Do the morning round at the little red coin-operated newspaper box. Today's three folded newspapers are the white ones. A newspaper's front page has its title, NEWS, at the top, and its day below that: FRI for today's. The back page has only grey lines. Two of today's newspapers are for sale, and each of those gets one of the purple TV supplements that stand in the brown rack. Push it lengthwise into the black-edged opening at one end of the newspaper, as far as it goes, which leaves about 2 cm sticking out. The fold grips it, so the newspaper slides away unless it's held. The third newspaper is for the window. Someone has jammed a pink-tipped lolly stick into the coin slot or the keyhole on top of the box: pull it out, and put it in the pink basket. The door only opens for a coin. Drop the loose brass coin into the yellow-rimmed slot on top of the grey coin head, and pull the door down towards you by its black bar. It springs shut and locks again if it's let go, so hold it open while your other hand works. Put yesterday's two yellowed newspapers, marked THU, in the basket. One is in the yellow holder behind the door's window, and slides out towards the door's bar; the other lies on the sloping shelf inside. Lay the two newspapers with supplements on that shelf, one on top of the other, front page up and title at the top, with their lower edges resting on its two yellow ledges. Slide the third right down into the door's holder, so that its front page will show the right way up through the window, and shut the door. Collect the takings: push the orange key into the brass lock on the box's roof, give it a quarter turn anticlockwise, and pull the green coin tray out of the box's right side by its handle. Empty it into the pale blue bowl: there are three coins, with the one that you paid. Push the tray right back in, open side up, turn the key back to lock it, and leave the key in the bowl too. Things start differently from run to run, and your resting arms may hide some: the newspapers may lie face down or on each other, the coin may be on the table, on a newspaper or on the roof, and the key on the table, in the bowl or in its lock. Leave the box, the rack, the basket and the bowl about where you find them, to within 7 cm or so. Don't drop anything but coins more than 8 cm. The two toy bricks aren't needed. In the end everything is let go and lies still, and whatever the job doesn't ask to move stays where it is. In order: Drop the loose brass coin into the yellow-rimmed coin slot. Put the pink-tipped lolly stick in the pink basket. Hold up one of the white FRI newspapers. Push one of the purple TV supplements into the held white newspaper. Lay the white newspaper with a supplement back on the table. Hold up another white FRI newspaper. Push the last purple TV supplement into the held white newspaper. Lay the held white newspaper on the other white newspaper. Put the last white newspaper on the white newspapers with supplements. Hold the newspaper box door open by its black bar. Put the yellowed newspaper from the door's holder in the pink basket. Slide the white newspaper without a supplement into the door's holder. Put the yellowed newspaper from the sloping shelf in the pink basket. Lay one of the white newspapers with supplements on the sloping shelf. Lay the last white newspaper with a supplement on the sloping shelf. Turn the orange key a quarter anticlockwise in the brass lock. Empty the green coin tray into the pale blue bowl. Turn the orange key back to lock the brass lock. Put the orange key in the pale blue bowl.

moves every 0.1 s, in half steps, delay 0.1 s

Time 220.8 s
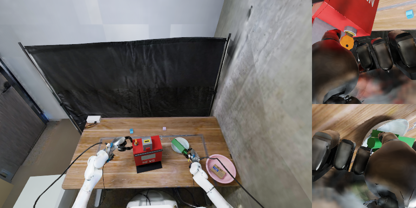C546 R569818406443563552421477443017e609763275 L457760392569571514479500598034e392767272

R514490512482500529490
R514490512481500530490
R514490512480500528490
R514488512480500528490
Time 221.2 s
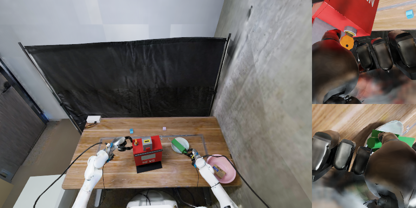C546 R569818406427555541432448449017e611761280 L457760392569571514479500598034e392767272

R513488511481500530490
R511490510481500530490
R512492509481500530490
R511494510479500531490
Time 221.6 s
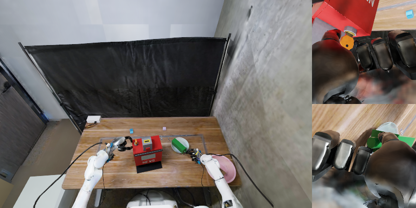C546 R569817406417544533445429456017e612758285 L457760392569571514479500598034e392767272

R510496508478498529490
R507496508480498528490
R507496508481500527490
R506498506481500527490
